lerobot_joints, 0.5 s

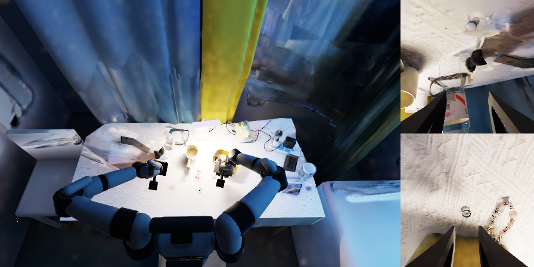R joints -75 43 -99 -84 -32 -28 -42, 382 -189 49, -1 0 -100, 28 96 0, 24. L joints -76 66 -90 -126 -74 -21 -51, 391 161 166, 53 8 -85, 13 98 17, 44. Camera -138 -41 1267, 55 -2 -83, -2 -100 1
{"right_j1.pos": -75.4, "right_j2.pos": 42.6, "right_j3.pos": -99.2, "right_j4.pos": -84.1, "right_j5.pos": -32.3, "right_j6.pos": -28.3, "right_j7.pos": -41.6, "right_grip.pos": 27, "left_j1.pos": -75.5, "left_j2.pos": 66.0, "left_j3.pos": -89.6, "left_j4.pos": -125.6, "left_j5.pos": -73.9, "left_j6.pos": -21.4, "left_j7.pos": -51.2, "left_grip.pos": 49}

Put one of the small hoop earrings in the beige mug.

{"right_j1.pos": -75.4, "right_j2.pos": 42.6, "right_j3.pos": -99.2, "right_j4.pos": -84.1, "right_j5.pos": -32.3, "right_j6.pos": -28.3, "right_j7.pos": -41.6, "right_grip.pos": 26, "left_j1.pos": -76.3, "left_j2.pos": 68.5, "left_j3.pos": -90.3, "left_j4.pos": -126.1, "left_j5.pos": -74.8, "left_j6.pos": -22.7, "left_j7.pos": -49.3, "left_grip.pos": 50}
